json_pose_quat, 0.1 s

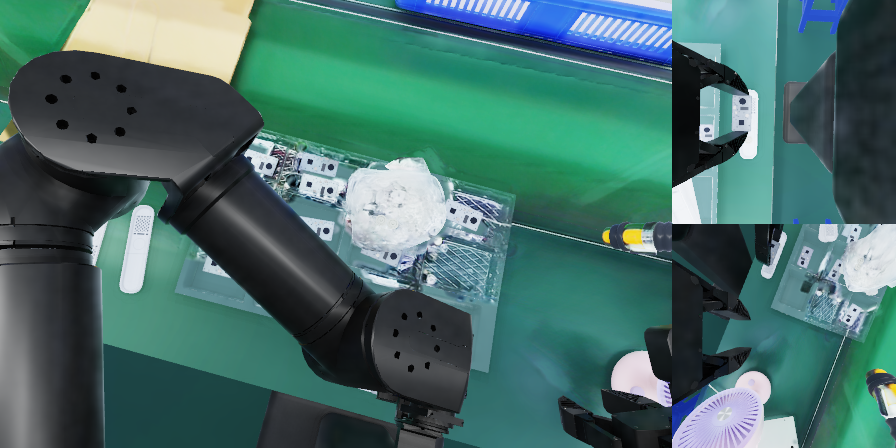R 215 -222 134, 16 7 -98, 37 -93 0, 49. L 170 3 46, -14 -1 -99, -1 100 0, 64. Camera 210 111 692, 27 6 -96, 25 -97 1
{"right": {"position": [0.215, -0.222, 0.134], "rotation": [0.017, -0.978, -0.189, -0.085], "gripper": 0.049}, "left": {"position": [0.170, 0.003, 0.046], "rotation": [0.070, 0.003, -0.998, 0.003], "gripper": 0.064}}

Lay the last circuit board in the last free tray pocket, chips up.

{"right": {"rotation": [0.017, -0.978, -0.190, -0.085]}, "left": {"position": [0.178, 0.000, 0.047], "rotation": [0.071, 0.002, -0.998, 0.001], "gripper": 0.051}}
